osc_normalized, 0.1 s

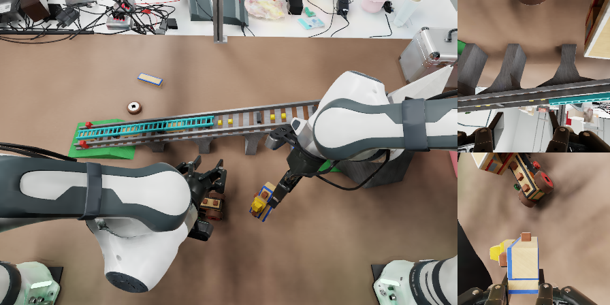R 202 -146 176, -45 38 -81, 61 -54 -58, 32. L 290 26 209, 81 -33 -49, 26 95 -19, 57. Camera -1 -5 847, 45 -3 -89, 0 -100 3

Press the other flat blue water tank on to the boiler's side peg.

[0.000, 0.000, 0.000, 0.000, 0.000, 0.000, 0.99, 0.164, 0.086, -0.018, -0.014, 0.080, 0.119, -0.29]
